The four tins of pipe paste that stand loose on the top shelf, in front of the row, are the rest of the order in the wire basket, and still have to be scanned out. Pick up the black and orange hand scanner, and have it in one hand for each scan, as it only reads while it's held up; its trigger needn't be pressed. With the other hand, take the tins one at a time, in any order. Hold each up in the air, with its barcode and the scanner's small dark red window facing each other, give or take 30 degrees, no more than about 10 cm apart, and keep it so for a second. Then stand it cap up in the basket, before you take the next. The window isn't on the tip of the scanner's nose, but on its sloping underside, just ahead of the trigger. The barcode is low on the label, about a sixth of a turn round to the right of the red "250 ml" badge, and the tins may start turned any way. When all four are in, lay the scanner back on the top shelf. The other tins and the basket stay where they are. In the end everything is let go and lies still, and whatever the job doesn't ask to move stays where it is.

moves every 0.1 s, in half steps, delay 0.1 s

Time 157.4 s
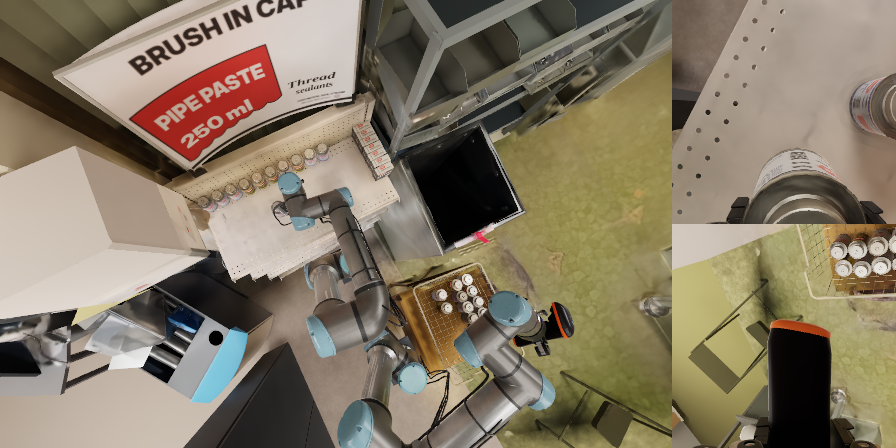C581 R648718200566567466496548588039 L463803320500600500421500561066

L636384536500478500490
L645392539500478500490
L613420528500484500490
L616422528500484500490
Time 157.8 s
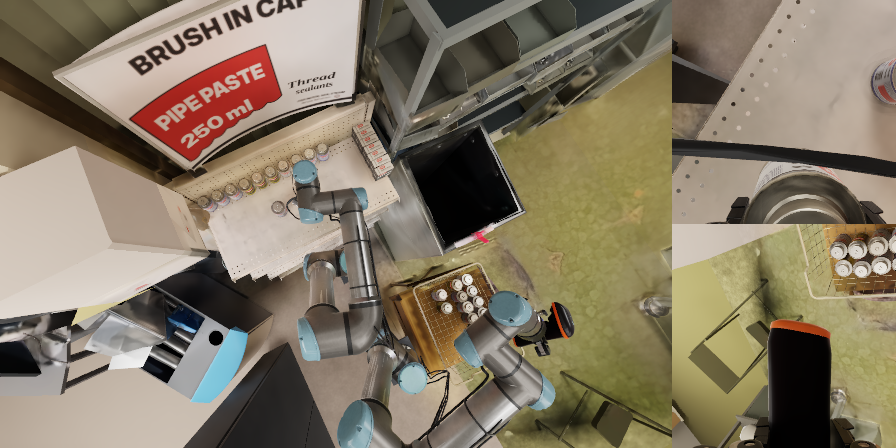C581 R648718200566567466496548588039 L479789324500600500416500554066

L620422530500484500490
L630414535500482500490
L606432528500486500490
L574452518500490500490
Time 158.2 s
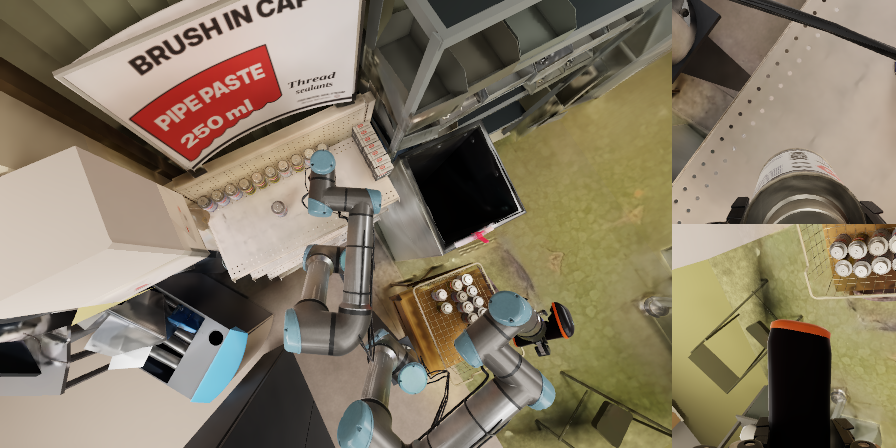C581 R648718200566567466496548588039 L493779328500600500412500548066

L543472509500494500490
L521486505
L510494503
L504498502
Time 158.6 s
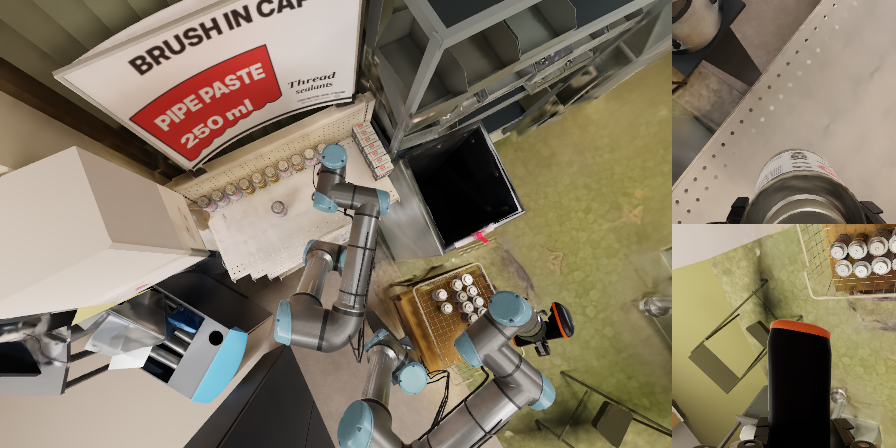C581 R648718200566567466496548588039 L500774330500600500411500545066

hold
hold
L497502500
L497502500
